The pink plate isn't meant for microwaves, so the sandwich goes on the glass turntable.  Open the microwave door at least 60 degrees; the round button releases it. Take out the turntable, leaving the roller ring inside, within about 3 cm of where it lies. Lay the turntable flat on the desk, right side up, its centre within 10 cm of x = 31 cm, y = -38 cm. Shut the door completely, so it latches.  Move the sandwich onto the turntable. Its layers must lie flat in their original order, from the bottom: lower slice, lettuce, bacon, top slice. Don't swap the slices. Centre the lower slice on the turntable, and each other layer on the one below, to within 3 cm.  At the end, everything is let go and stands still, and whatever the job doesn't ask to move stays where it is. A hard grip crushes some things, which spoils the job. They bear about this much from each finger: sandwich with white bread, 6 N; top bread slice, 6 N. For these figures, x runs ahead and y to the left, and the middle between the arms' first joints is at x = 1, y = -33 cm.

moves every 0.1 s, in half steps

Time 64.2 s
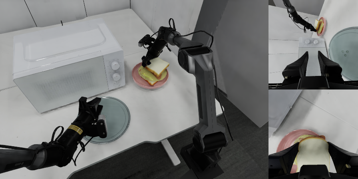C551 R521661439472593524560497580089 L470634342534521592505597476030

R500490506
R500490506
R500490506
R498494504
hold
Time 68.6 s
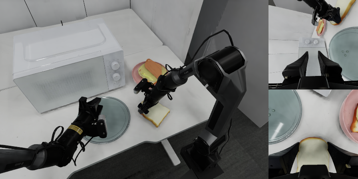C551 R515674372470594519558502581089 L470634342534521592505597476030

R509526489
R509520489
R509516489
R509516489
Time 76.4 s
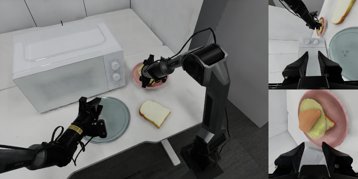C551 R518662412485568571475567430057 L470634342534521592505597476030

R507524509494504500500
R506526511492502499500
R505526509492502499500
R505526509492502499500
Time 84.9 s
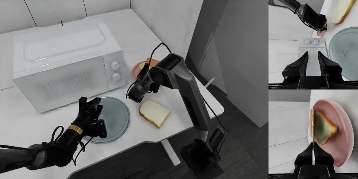C551 R520666415523530593481595474003 L470634342534521592505597476030

R497478490
R500480494
R504488495
R506494496
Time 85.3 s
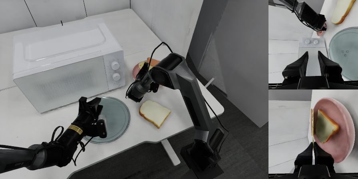C551 R519664414522529593481595475003 L470634342534521592505597476030

R506496496
R506494496
R505494498
R505496498
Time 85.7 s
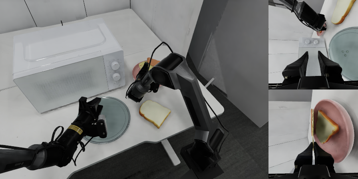C551 R519663414523530593481595474003 L470634342534521592505597476030

hold
hold
hold
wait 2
R496476490503494499498
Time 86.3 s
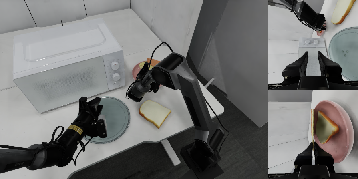C551 R520663414523530593481595474003 L470634342534521592505597476030

R494452478506488496498
R490436466507482494498
R486428460509476493498
R486432449509470495498
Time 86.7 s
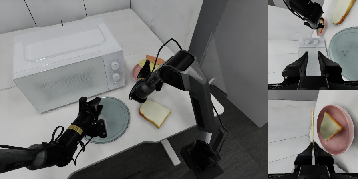C551 R520653407516527595485596476003 L470634342534521592505597476030

R486434438509464495498
R489444431506460496498
R488450428504460500498
R488462441504466502498
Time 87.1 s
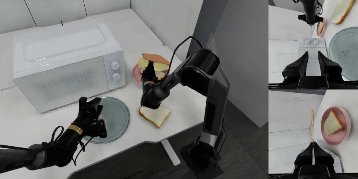C551 R520644398500523597492597477003 L470634342534521592505597476030

R485468437503466503498
R483470430501462503498
R482476439499466502498
R475480434499466502498
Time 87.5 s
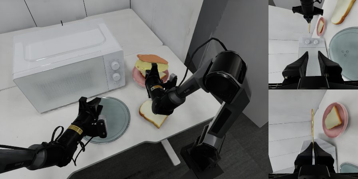C551 R520637387480521596496597478003 L470634342534521592505597476030

R469482427499462502498
R473488435499466502498
R467490432497466501498
R461492426497464501498
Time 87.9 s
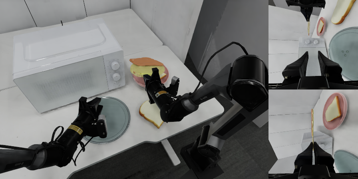C551 R517634376463520591498597477003 L470634342534521592505597476030

R463494431497468501498
R458498433498466499498
R448500431500464500498
R457502448500472500498
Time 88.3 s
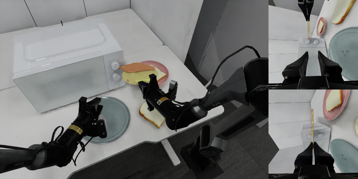C551 R512633367449520584501597477003 L470634342534521592505597476030

R446504452498472499498
R435506454497472501498
R423508455497470501498
R420510463497474503498
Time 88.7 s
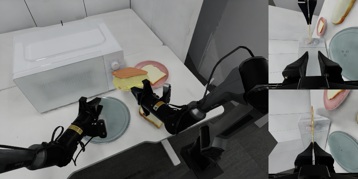C551 R503634360437521575505597478003 L470634342534521592505597476030

R428508470497478503498
R449506481497484503498
R457504484499488502498
R460504486499488502498
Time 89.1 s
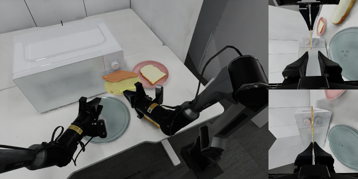C551 R496635357431521570507597478003 L470634342534521592505597476030

R460504488497490501498
R461500489498490504498
R465500490498492504498
R468504489497492501498
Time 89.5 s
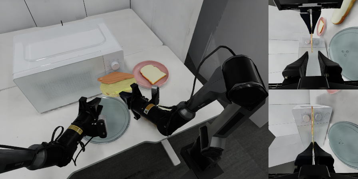C551 R492636356429521567507597477003 L470634342534521592505597476030

R468502489499492502498
R468500489499492502498
R473500491499492502498
R479498494499494502498
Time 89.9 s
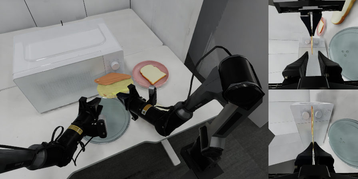C551 R490636355427521565508597478003 L470634342534521592505597476030

R483500495
R486500498
R486502498
R486500498
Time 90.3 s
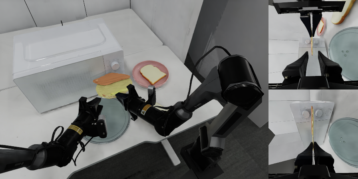C551 R489636354426520564508597478003 L470634342534521592505597476030

R488502497
R494502498
hold
hold
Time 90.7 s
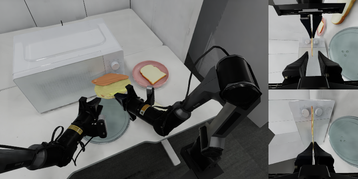C551 R488636354426521563508597478003 L470634342534521592505597476030

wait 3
L505502515
L511504531
L515506538
L513510538
L510512532
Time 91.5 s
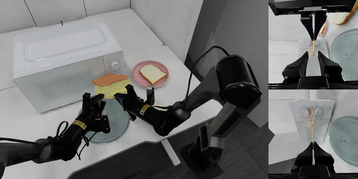C551 R488636354426521563508597478003 L473634347534520592505597477030

L505512524
L502512520
L503512519
L504512521
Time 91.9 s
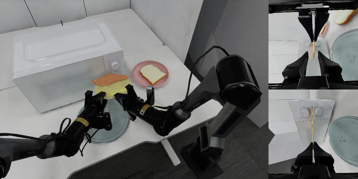C551 R488636354426521563508597478003 L474634350534520592505597477030

L504510521
L504510523
L501510518
L499510513
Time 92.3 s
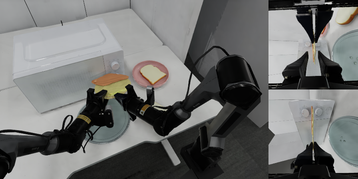C551 R488636354426521563508597478003 L475634352534520592505597477030

L497510507
L498510506
L498508504
L499504502
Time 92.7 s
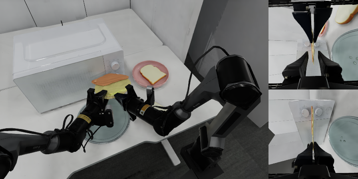C551 R488636354426521563508597478003 L475636353534521592505597476030

hold
hold
hold
L500500500500500500470
L500500500500500500470
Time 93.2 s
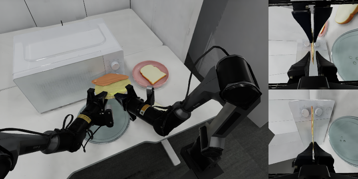C551 R488636354426521563508597477003 L475636353534522592505597475010

L500500500500500500484
hold
hold
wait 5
R500500500501500498540 L500498500503502503499
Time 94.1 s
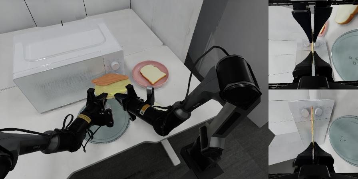C551 R488636354426521564507597477008 L475636353534522592505597475003

R500498500501500498540 L500498500505502504499
R500498500499500502540 L500496500507502505498
R500498500496502505540 L500494500507502505498
R515494495496502505540 L495484496508502506498
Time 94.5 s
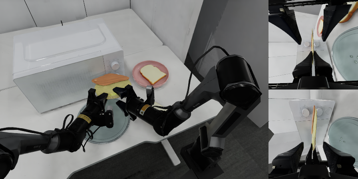C551 R488636354425521563509597479072 L475636353534521591500597477003

R531488489496502505537 L489478491510502506498
R545488484497502503520 L481472483512502507498
R555494482496502498507 L475466477513502505498
R568500498504500484500 L461462469512500503498
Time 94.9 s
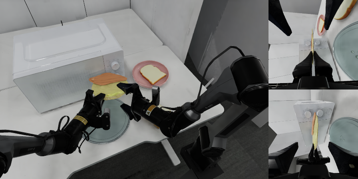C551 R493633352425519563507597478099 L472634351535520592495598481003

R576504516511500472500 L447460461510498502498
R581510529518500462500 L438460455508496501498
R581512533521500459500 L434462451509496499498
R571518538520500456500 L432466450507494499498
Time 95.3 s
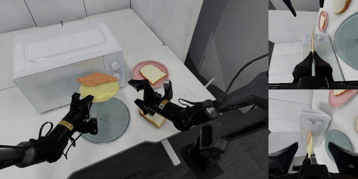C551 R506632357430526566523596487099 L461629344532518593492598484003

R563520541519502454500 L431468448505494498498
R541518526512500466500 L452474463504496495498
R534518527509500467500 L452478463502494494498
R531514536509502467500 L443484459500494496498
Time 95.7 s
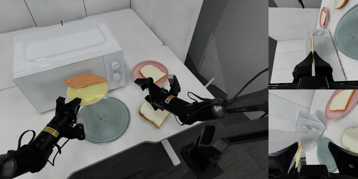C551 R514634362437535569543590493099 L452625338529515594493599486003

R523510533508502471500 L448486464500494496498
R522508537508500471500 L445488460499494497498
R524512542506498466500 L440488456499492497498
R522514537504500469500 L447490461500492496498
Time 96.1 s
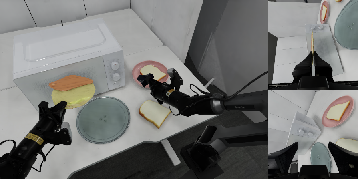C551 R517635368443541571555583496099 L443623333525515596493599486003

R520518541501496466500 L445490460500492496498
R522522546500496463500 L440488456500492496498
R518520540500498470500 L449490462498494495498
R519522544499494465500 L451492461498494495498
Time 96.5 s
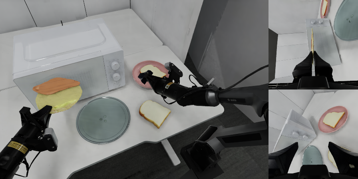C551 R520637376451551571571570499099 L432621327520515597493599486003

R524526553497492460500 L446492458498494495498
R528528563494488456500 L445492460500492494498
R528530563493484454500 L457490463500494494498
R525532560490478455500 L482492475502498494498
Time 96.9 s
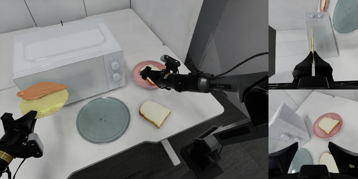C551 R524640386460563566585552503099 L422620321514516598494599485003

R524534557490476455500 L497494486502502494498
R523536555489472459500 L507496494502502494498
R521536554488472461500 L507494494503502493498
R516538550487468464500 L506496496503500493498
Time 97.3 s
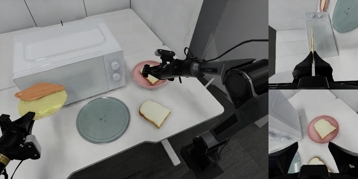C551 R526645396466575557594531515099 L421620320515516598494599485003

R513538547487470469500 L506496496503500493498
R513540542487466469500 L505496498
R510540539486464471500 L503494499
R509542536485462472500 L500494500
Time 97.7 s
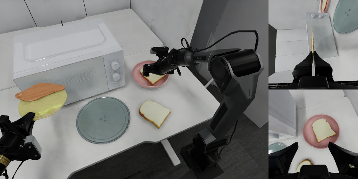C551 R527650405469584545593517532099 L422619320515515598497599486003

R505542535485462472500
R504544532485460474500
R503544529486460475500
R506530518490474483500
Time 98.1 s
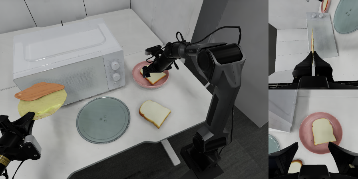C551 R526657411473590533586507551099 L422619320515514598497599486003

R505528515491476485500
R505526515492478488500
R504526517492476488500
R504520510493484491500
